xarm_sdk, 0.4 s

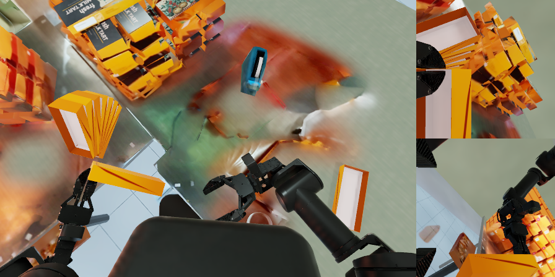R 114 5 199, -45 89 -9, 78 34 -53, 105. L 230 368 231, 97 -12 -23, -23 -84 -50, 2. Camera 150 1 973, 24 -1 -97, -2 -100 0
right.set_servo_cartesian([113.9, 5.0, 199.0, -99.3, -57.4, 34.6])
right.set_gripper_position(849)
left.set_servo_cartesian([230.3, 368.5, 231.3, -114.8, -56.5, -76.1])
left.set_gripper_position(15)

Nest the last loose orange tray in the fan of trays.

right.set_servo_cartesian([113.7, 5.2, 199.1, -99.4, -57.4, 34.8])
right.set_gripper_position(848)
left.set_servo_cartesian([241.4, 384.1, 243.8, -109.1, -41.1, -82.5])
left.set_gripper_position(0)
